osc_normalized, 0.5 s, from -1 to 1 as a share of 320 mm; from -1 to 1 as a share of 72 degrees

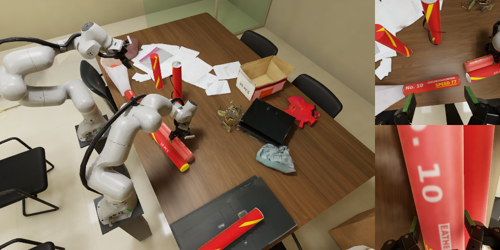R 451 -9 33, -50 -10 -86, -84 -17 51, 78. L 348 363 496, 47 1 -88, 1 -100 0, 88. Camera 164 -780 1363, 27 52 -81, 89 -46 0

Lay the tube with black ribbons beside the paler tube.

[0.066, -0.044, 0.118, -0.001, -0.010, 0.025, -0.81, 0.000, 0.000, 0.000, 0.000, 0.000, 0.000, -1.00]
